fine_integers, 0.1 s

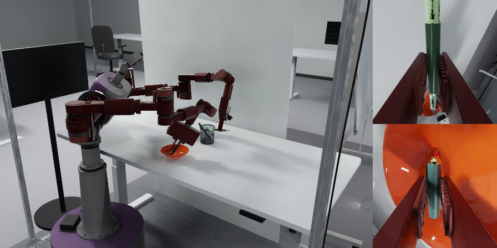R 356 -5 47, -49 -10 -87, 85 16 -50, 11. L 608 84 145, -17 -58 -80, -5 -80 59, 10. Camera 602 -1715 827, -9 93 -34, 99 10 0
35561,-479,4747,-17629,-21231,5807,1134,60826,8406,14509,25004,-1264,-1903,975

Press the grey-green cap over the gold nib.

36227,-100,8417,-17235,-21803,5174,0,60826,8405,14506,25012,-1275,-1919,0
